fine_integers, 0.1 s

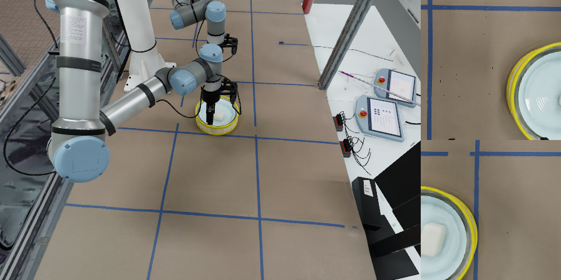R 375 -441 191, 0 0 -100, -1 -100 0, 87. L 377 -150 189, 0 0 -100, -1 -100 0, 87. Camera 420 -1127 996, -4 57 -82, 100 7 0
37547,-44096,19053,-31394,106,28,8711,37702,-15006,18909,-31412,115,-55,8728

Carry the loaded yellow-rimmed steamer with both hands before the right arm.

done
